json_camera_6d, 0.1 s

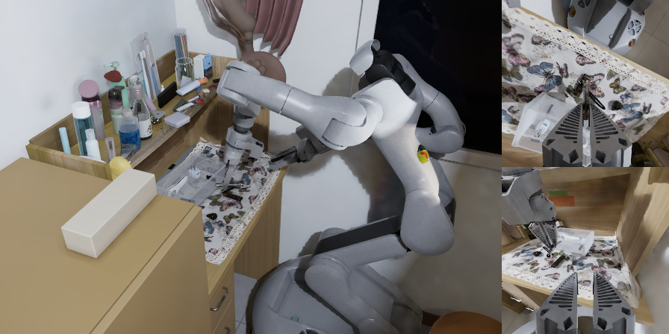R 92 -17 1794, -84 37 39, 13 -56 82, 38. L -96 61 1700, -26 80 54, 1 56 -83, 13. Camera 1090, 0 -83 -56
{"right": {"position": [0.092, -0.017, 1.794], "rotation": [-0.522, -0.743, -0.419, 0.131, -0.555, 0.821], "gripper": 0.038}, "left": {"position": [-0.096, 0.061, 1.700], "rotation": [0.965, 0.210, 0.159, 0.013, 0.563, -0.827], "gripper": 0.013}}

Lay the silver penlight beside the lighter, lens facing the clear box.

{"right": {"position": [0.092, -0.017, 1.794], "rotation": [-0.522, -0.743, -0.419, 0.131, -0.556, 0.821], "gripper": 0.038}, "left": {"position": [-0.078, 0.050, 1.726], "rotation": [0.953, 0.303, 0.020, -0.159, 0.555, -0.816], "gripper": 0.008}}
